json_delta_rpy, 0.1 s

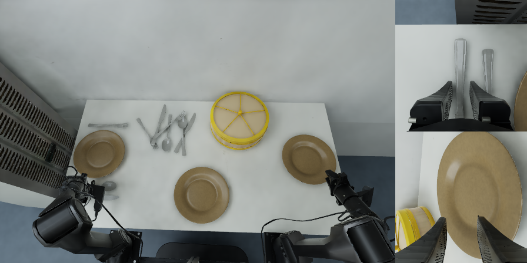R 247 -488 102, 81 10 -57, -54 -23 -81, 28. L 183 496 18, 2 35 -94, 100 -2 1, 25. Camera 12 -1 990, 43 2 -90, 1 -100 -2

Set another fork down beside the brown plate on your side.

{"left": {"position": {"x": 2.8, "y": -1.2, "z": 14.1}, "rotation": {"roll": 0.0, "pitch": -0.4, "yaw": 0.1}}}
